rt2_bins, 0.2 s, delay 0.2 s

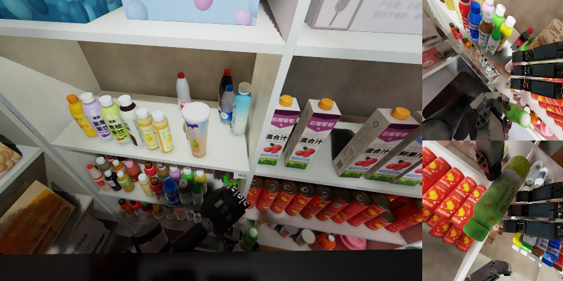R 252 -166 76, 86 -50 -10, -51 -86 -6, 27, tips -112 -59 135, -119 -122 124, -80 -124 122, -49 -131 117. L 271 -66 223, -4 24 -97, 98 -16 -8, 52, tips -110 63 133, -115 121 138, -91 141 134, -67 158 125. Base. Camera 40 0 951, 68 -1 -74, -1 -100 0

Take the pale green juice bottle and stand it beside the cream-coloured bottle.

0 128 128 128 128 128 128 200 128 128 128 128 128 128 128 128 128 128 128 128 128 128 128 128 128 128 140 128 128 128 128 128 128 128 128 128 128 128 128 128 128 128
